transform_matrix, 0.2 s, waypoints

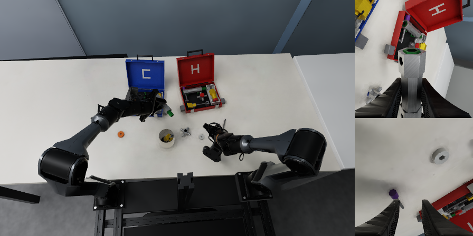R 219 -174 59, 56 -6 -82, 52 80 30, 29. L 322 65 159, 46 -71 -53, 30 -44 85, 24. Camera -153 26 922, 47 -3 -88, -5 -100 0
right matrix: -0.643 0.518 0.564 0.219 0.594 0.802 -0.060 -0.174 -0.483 0.297 -0.824 0.059; gripper: 0.029
left matrix: 0.834 0.302 0.461 0.322 0.551 -0.439 -0.710 0.065 -0.012 0.846 -0.532 0.159; gripper: 0.024

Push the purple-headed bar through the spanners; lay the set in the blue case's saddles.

right matrix: -0.741 0.374 0.557 0.217 0.286 0.927 -0.242 -0.198 -0.607 -0.020 -0.794 0.044
left matrix: 0.835 0.301 0.461 0.322 0.550 -0.440 -0.709 0.065 -0.010 0.846 -0.533 0.160; gripper: 0.010
